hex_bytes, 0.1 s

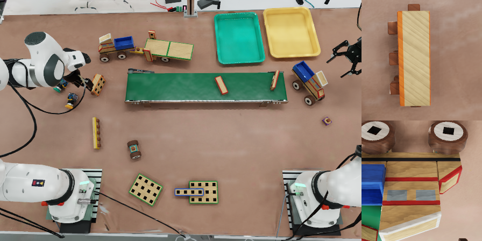R 635 846 502, -61 71 -36, 48 -3 -88, 83. L -503 916 478, 1 100 0, 94 0 -33, 65. Camera 1024, -4 95 31, 100 4 0

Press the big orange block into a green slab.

7FF80A7FF80E8087FB11582C7FB82980080080043B
